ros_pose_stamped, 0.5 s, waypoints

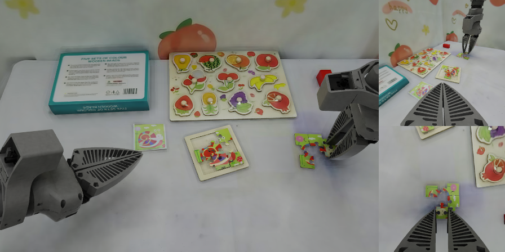R 552 -282 24, 1 1 -100, 99 -12 1, 26. L 503 115 99, 47 -74 -48, -84 -54 0, 0. Camera 256 45 584, 54 -5 -84, -4 -100 3
right_pose: {position: {x: 0.5518, y: -0.2825, z: 0.0239}, orientation: {x: -0.749, y: -0.662, z: -0.006, w: 0.000}}
right_gripper: {position: 0.0265}
left_pose: {position: {x: 0.5029, y: 0.1150, z: 0.0986}, orientation: {x: 0.755, y: -0.413, z: 0.447, w: 0.244}}
left_gripper: {position: 0.0000}

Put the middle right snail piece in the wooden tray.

right_pose: {position: {x: 0.5511, y: -0.2842, z: 0.0407}, orientation: {x: -0.749, y: -0.662, z: -0.003, w: -0.001}}
right_gripper: {position: 0.0240}
left_pose: {position: {x: 0.5030, y: 0.1149, z: 0.0986}, orientation: {x: 0.756, y: -0.413, z: 0.447, w: 0.243}}
